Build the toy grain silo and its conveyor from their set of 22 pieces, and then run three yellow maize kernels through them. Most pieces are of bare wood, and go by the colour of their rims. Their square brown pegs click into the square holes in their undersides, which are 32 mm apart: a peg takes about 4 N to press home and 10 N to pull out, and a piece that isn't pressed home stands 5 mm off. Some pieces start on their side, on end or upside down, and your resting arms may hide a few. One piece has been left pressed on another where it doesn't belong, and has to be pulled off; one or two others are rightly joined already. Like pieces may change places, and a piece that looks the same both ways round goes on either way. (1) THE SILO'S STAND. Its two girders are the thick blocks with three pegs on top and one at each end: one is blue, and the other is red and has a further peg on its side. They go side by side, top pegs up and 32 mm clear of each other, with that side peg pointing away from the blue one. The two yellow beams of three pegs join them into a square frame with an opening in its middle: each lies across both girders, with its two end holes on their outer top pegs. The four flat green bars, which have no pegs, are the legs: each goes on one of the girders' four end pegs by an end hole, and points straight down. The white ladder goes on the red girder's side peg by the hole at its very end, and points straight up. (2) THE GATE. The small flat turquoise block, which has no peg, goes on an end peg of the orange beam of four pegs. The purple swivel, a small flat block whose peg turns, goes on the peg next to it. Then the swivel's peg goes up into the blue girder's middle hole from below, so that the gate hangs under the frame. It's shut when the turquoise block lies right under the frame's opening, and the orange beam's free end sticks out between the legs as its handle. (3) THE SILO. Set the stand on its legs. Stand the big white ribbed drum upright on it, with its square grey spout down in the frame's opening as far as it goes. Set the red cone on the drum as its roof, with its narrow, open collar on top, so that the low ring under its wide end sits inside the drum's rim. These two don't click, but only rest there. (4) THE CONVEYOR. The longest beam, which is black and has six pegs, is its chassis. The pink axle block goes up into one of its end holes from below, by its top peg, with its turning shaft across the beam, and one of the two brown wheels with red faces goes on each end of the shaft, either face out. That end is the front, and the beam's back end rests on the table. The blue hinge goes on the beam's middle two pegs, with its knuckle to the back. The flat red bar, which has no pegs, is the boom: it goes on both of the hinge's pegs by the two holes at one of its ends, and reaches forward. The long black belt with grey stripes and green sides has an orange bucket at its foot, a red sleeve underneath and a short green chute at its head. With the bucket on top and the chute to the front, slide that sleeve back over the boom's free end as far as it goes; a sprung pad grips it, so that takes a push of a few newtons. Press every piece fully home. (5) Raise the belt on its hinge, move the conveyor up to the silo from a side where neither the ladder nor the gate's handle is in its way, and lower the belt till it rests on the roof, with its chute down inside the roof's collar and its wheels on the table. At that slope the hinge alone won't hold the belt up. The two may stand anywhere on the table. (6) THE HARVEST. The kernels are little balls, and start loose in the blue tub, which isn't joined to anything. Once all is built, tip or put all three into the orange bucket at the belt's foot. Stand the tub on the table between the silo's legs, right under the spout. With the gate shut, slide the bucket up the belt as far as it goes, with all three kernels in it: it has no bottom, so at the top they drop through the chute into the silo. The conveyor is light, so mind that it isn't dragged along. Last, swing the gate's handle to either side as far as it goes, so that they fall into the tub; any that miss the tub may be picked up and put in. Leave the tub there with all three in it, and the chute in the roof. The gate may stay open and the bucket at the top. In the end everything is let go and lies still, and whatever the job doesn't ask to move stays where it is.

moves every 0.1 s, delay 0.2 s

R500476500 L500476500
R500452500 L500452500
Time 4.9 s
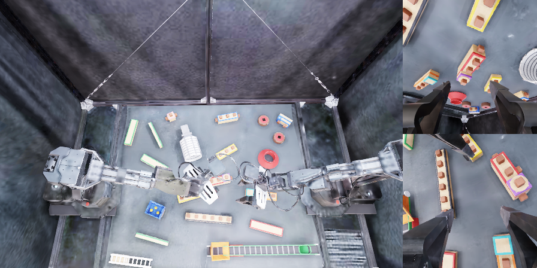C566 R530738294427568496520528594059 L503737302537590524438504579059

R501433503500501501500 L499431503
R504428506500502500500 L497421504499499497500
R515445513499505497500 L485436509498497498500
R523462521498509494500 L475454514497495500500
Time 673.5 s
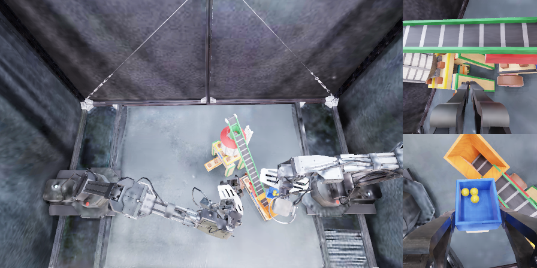C566 R560717295501600494404502526051 L530730306521549585538575447000

R492499494521498496490
R493499494521498496490
R492499494521499496490
R492500493521499496490
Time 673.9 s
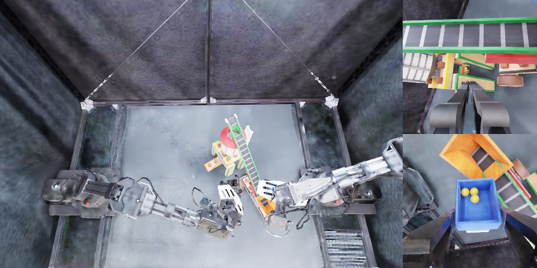C566 R560718293508598520404502526051 L530730306521549585538575447000

R492501492521499496490
R493500491521499496490
R493498491521498496490
R494497492520498496490
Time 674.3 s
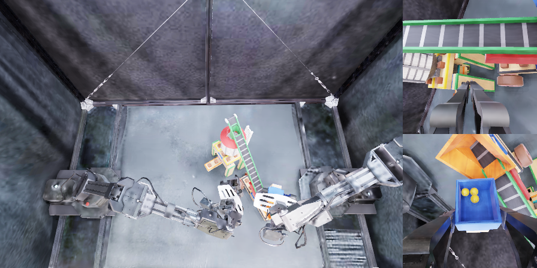C566 R559718291514588545404502527051 L530730306521549585538575447000

R493496492520499497490
R493496492519499497490
R495498493513499498490
R495498493513499498490
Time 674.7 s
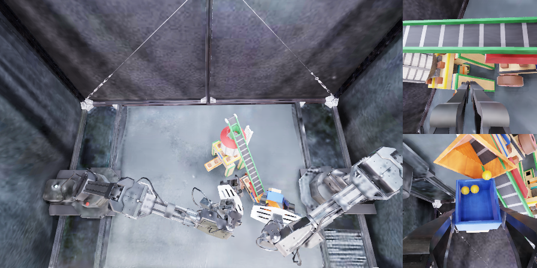C566 R558717288519573565404502526051 L530730306521549585538576447000

R495497493515499498490
R495498494512499499490
R496498496506499500490
R496498498
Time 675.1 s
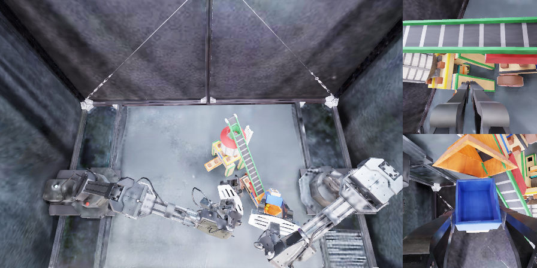C566 R557717286522560577404502526051 L530730306521549585538576447000

R497498499
R497498499
R497498499
R497499499
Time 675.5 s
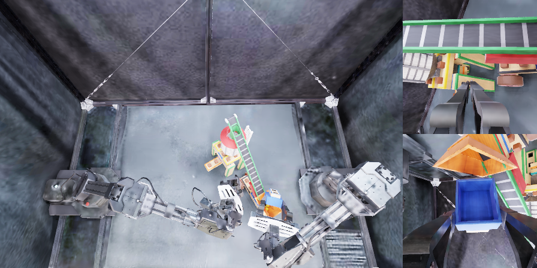C566 R557717286523557579404502526051 L530730306521549585538576447000

R498499499
hold
hold
hold
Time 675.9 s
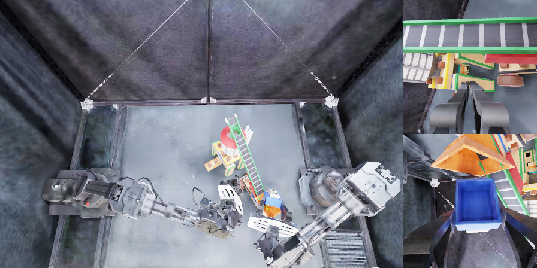C566 R556717286521557579403501526051 L530730306521549585538576447000

hold
R506485506
R513469512
R523472521
R529485528499500500490
R532496532
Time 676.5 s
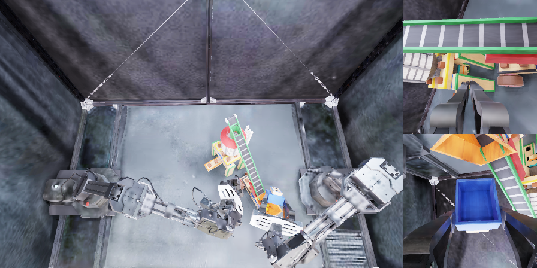C566 R557712287521558579403499526051 L530730306521549585538576447000

R523499525
R518504528495503503490
R516509534491504506490
R514510531491504506490
